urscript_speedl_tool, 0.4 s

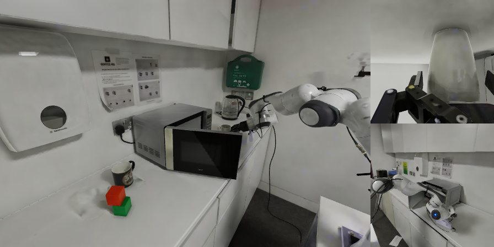R 309 486 1095, -80 46 38, -43 0 -90, 86. Camera 549, 0 36 93, 100 0 0

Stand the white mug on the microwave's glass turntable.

speedl(in_tool([0.000, 0.000, 0.000, 0.00, 0.00, 0.00]), a=5)
rq_move(3)
